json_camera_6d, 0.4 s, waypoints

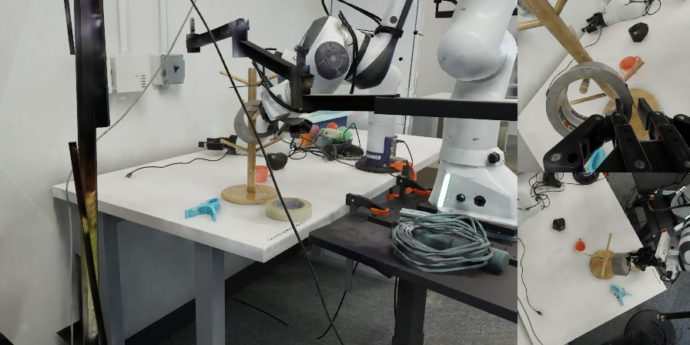R 42 -111 1189, -27 28 92, 88 45 12, 24. Camera 391, 1 -97 -25
{"arm": {"position": [0.042, -0.111, 1.189], "rotation": [0.385, -0.847, 0.366, 0.883, 0.454, 0.121], "gripper": 0.024}}

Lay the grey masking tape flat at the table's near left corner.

{"arm": {"position": [0.069, -0.151, 1.124], "rotation": [0.332, -0.800, 0.500, 0.909, 0.412, 0.055], "gripper": 0.000}}
